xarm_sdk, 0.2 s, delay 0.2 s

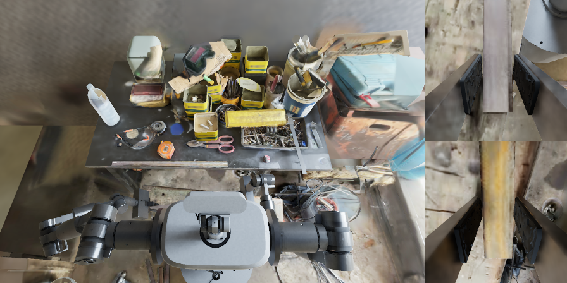R 315 -155 -296, -2 18 -98, 99 12 0, 31. L 250 378 -305, 6 -48 -88, -99 -12 0, 31. Camera -109 -4 1235, 47 2 -88, 1 -100 -1
right.set_servo_cartesian([315.2, -155.2, -296.4, 179.8, -10.3, 96.8])
right.set_gripper_position(279)
left.set_servo_cartesian([249.5, 377.9, -305.3, 179.8, -28.9, -83.1])
left.set_gripper_position(276)

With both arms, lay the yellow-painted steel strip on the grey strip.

right.set_servo_cartesian([312.1, -153.5, -284.8, 179.8, -10.3, 96.8])
right.set_gripper_position(0)
left.set_servo_cartesian([246.5, 380.0, -293.4, 179.7, -28.9, -82.9])
left.set_gripper_position(0)
